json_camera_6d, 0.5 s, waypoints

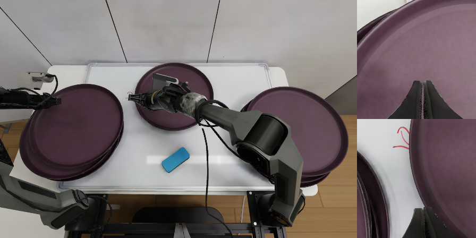R -122 -64 727, -47 -2 88, 88 12 47, 0. L -465 -69 724, 20 -6 98, 98 5 -19, 0. Camera 761, 0 -42 -91
{"right": {"position": [-0.122, -0.064, 0.727], "rotation": [0.117, -0.992, 0.038, 0.877, 0.122, 0.466], "gripper": 0.000}, "left": {"position": [-0.465, -0.069, 0.724], "rotation": [0.036, -0.997, -0.065, 0.980, 0.048, -0.194], "gripper": 0.000}}

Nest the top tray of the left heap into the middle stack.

{"right": {"position": [-0.204, -0.027, 0.705], "rotation": [0.107, -0.994, 0.034, 0.901, 0.112, 0.419], "gripper": 0.000}, "left": {"position": [-0.551, -0.023, 0.700], "rotation": [0.048, -0.995, -0.085, 0.993, 0.057, -0.104], "gripper": 0.000}}
